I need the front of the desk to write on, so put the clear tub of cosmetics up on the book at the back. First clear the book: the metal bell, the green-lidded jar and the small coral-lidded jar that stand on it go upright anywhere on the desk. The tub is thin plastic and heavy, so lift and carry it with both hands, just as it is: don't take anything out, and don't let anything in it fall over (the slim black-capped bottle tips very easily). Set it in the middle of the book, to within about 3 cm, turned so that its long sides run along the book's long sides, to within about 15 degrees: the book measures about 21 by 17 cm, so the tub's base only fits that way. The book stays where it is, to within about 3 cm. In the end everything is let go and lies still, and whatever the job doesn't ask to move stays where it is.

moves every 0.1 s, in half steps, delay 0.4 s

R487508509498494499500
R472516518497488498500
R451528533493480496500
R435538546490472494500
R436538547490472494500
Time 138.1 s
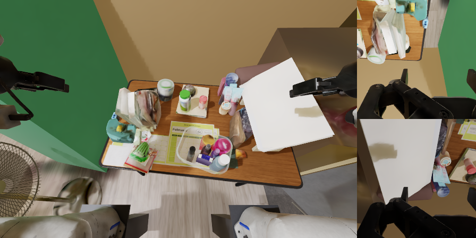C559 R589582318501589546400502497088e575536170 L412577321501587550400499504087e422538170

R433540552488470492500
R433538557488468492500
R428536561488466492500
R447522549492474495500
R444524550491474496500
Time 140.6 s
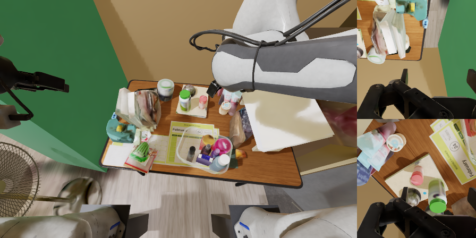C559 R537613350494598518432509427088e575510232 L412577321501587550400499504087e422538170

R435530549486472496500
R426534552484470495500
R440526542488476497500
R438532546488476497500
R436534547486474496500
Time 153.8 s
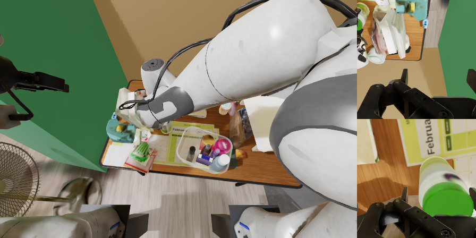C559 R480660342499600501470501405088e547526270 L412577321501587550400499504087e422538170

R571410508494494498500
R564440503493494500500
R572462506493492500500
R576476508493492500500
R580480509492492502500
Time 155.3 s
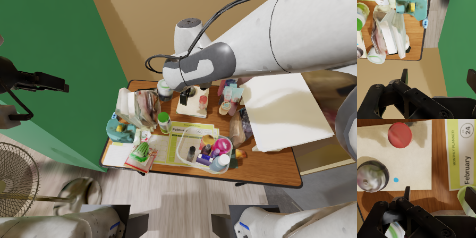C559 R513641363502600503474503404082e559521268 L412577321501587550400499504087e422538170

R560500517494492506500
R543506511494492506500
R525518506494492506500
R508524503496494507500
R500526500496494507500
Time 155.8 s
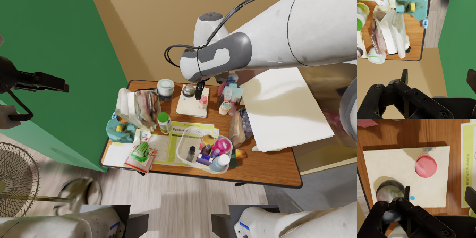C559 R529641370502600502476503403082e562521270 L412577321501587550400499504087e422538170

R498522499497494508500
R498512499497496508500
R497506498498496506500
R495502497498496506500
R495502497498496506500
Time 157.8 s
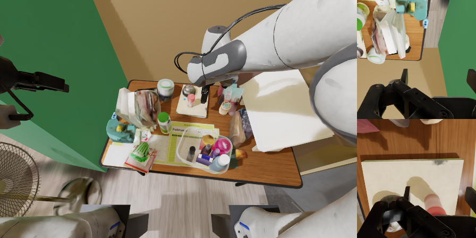C559 R533652373500600501479501402082e563525276 L412577321501587550400499504087e422538170

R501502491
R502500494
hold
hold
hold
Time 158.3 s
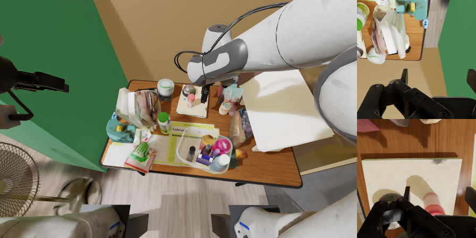C559 R532652372500600501479501402082e563524275 L412577321501587550400499504087e422538170

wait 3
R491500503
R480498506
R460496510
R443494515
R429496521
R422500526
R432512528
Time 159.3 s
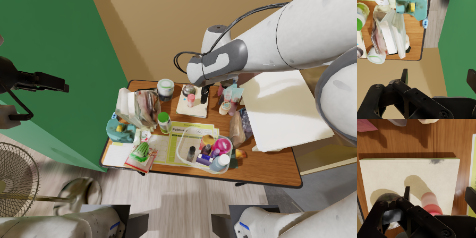C559 R531651371500600500480500402082e562524275 L412577321501587550400499504087e422538170

R444524528
R464536527498504499495
R479542525498504499495
R488544523498504499495
R490544522
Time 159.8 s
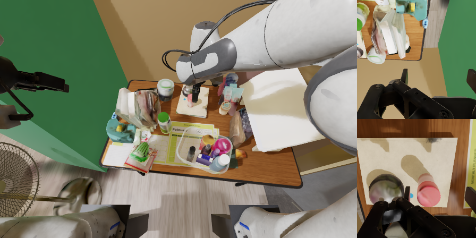C559 R519649371499600501481501402081e559525276 L412577321501587550400499504087e422538170

R489538524
R489532524
R488524526504504500481
R488520526504504500481
R488516526504504500484
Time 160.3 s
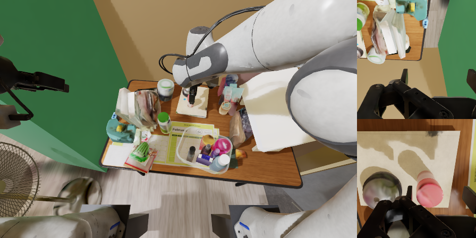C559 R518654371500600498480498402076e557528278 L412577321501587550400499504087e422538170

R489514524504504500495
R489516524
R489516524
R491514521
R495512516
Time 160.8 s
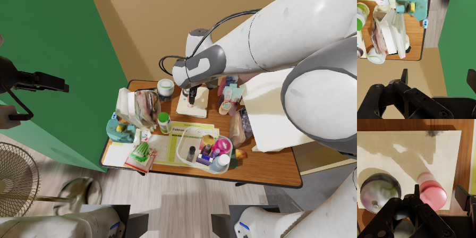C559 R518656371500600498480498402057e557529280 L412577321501587550400499504087e422538170

R501506510
R503500507
R503496502
R503496499500498500460
R500496496500498500460
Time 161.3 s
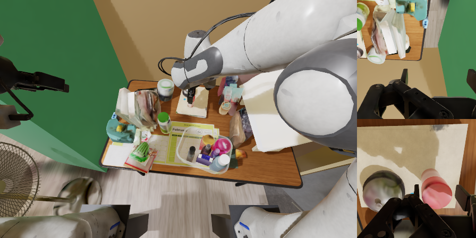C559 R516658374500600500478500402057e556530281 L412577321501587550400499504087e422538170

R502498494500498500460
R502498494500500500460
R502498494500500500460
R502498494500500500460
R502498494500500500460
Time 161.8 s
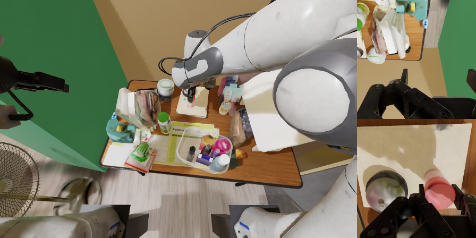C559 R517658375500600500478500402042e556531282 L412577321501587550400499504087e422538170

R502498494
R502498494
R502498494
R502498494
R499490494
R496482495
R492468497
R489456498
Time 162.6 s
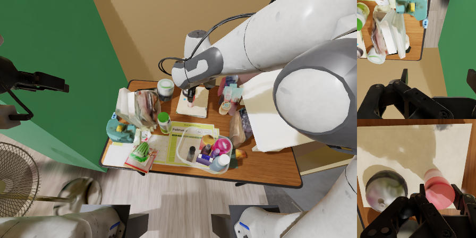C559 R517658375500600500478500402042e556531282 L412577321501587550400499504087e422538170

R491456496
R492458495
R494470494
R497482493
R499490494
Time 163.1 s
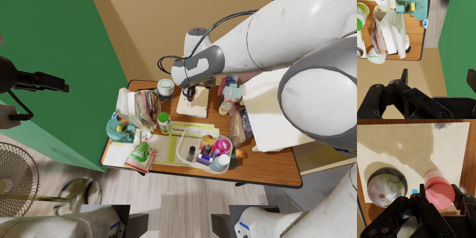C559 R515654375499600501479501402042e557529280 L412577321501587550400499504087e422538170

R500494496
R500496496
R499496497
R498494499
R497494501
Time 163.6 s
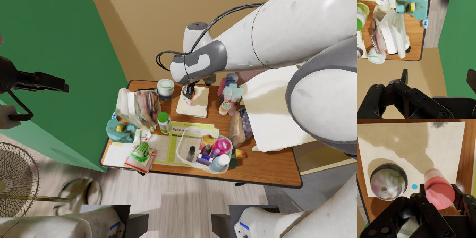C559 R515651375499600502479501402042e557528278 L412577321501587550400499504087e422538170

R498494503
R498496506
R500500504
R500502504
R501504503
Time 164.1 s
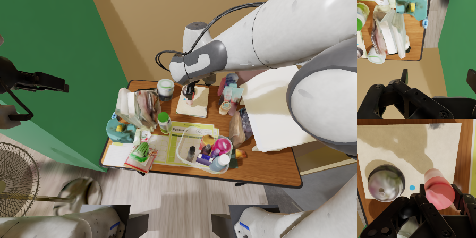C559 R515650373500600500479500402042e557528278 L412577321501587550400499504087e422538170

R501504503
R501504503
R499504502
R499504502
R497504501
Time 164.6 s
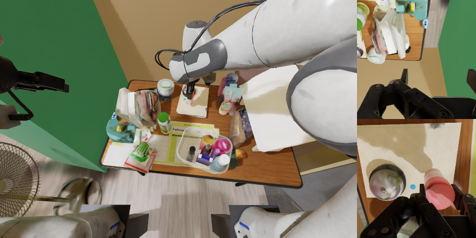C559 R515650374500600500478500402042e557528278 L412577321501587550400499504087e422538170

R499504502
R499504502
R499504502
hold
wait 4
R485500497
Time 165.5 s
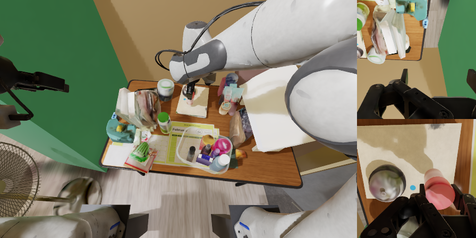C559 R514650374500600500479500402042e556528278 L412577321501587550400499504087e422538170

R470500495
R443502489
R420504484
R408504481
R401506480
R422504485
R425508487
R430512491
R449512494
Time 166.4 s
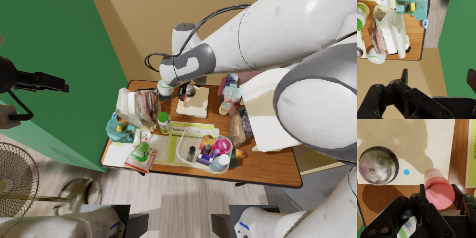C559 R499651371499600501479500402042e552530279 L412577321501587550400499504087e422538170

R458526495
R469534497
R478532500
R488534504
R493532507
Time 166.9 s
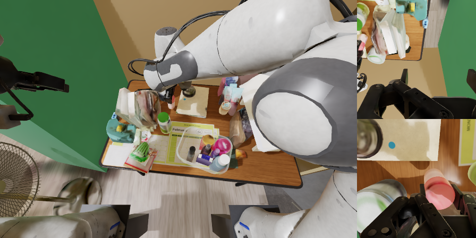C559 R488653368498600500479500402042e547533280 L412577321501587550400499504087e422538170

R497530508
R496526509
R496522509
R496520509
R497518508
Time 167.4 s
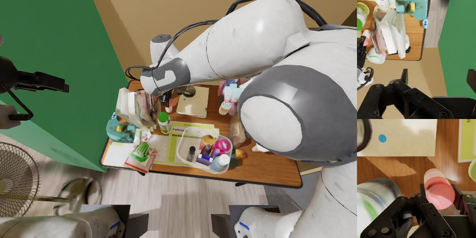C559 R485659367500600498478498402042e545536282 L412577321501587550400499504087e422538170

R497520508
R497516508
R497510508
R497510508
R497510508
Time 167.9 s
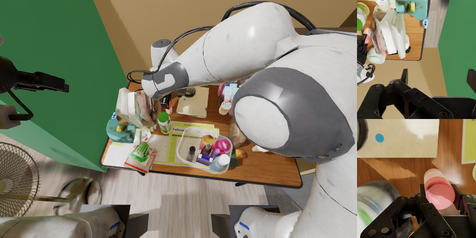C559 R485663367500600498478498402042e544538284 L412577321501587550400499504087e422538170

R498510506
R500510504
R501508503
R502508501
R503508499
R503508499
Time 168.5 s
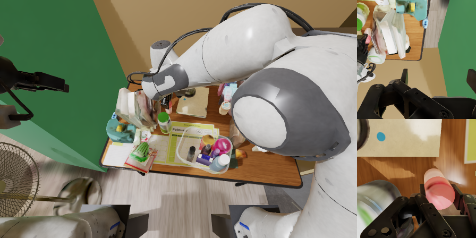C559 R485663368500600500478500402042e544538284 L412577321501587550400499504087e422538170

R503504499499500502521
R503500499499500502521
R503500499499500502521
R503498499499500502514
R503478499
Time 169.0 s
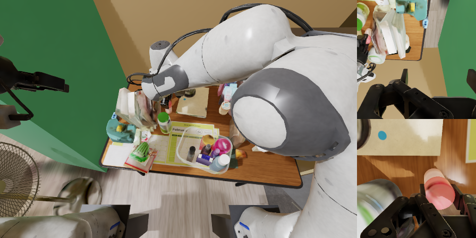C559 R485663368500600501479501402042e544539284 L412577321501587550400499504087e422538170

R501460498
R506436502
R513416501
R535410513
R551412523495500497500
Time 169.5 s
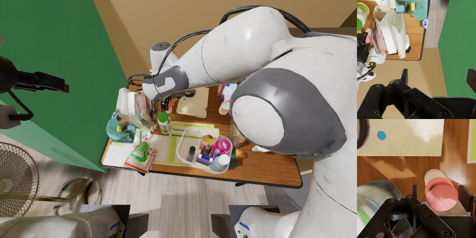C559 R484663369499600501478501402064e545538284 L412577321501587550400499504087e422538170

R567434536495502497500
R575454546
R570472543
R571480545494498498500
R567484550
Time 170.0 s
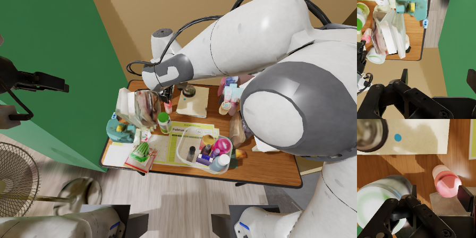C559 R488652375499600502475502403064e547536284 L412577321501587550400499504087e422538170

R562488552494498498500
R561492553494498501494
R555494552494498501494
R549496546494498501500
R533494530494498501500
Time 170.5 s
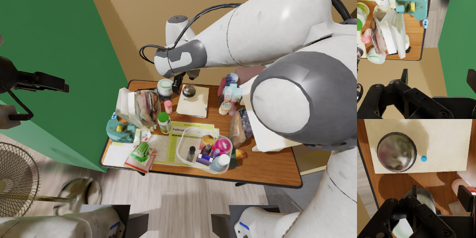C559 R502649386500600502473502404064e552537286 L412577321501587550400499504087e422538170

R524502522494496501500
R516506515493496503500
R514508511492496502500
R514508511492496502500
R512504508493496503500
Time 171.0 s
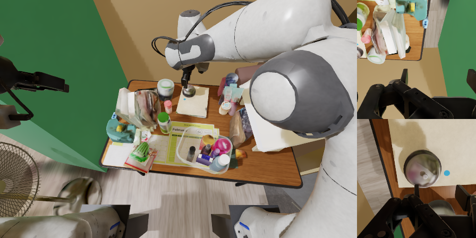C559 R512650395501600503470503405057e554541291 L412577321501587550400499504087e422538170

R507504504493496503500
R503506499493496503500
R501506498493494503500
R499508497496494502500
R499504497496494502500
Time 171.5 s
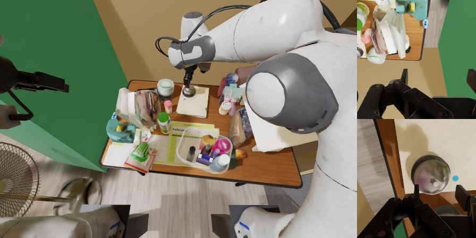C559 R515653398501600502470502405057e555543293 L412577321501587550400499504087e422538170

R499498497496496502500
R498494499498496503500
R498490499498496503500
R498490499498496503500
R498490499498496503500
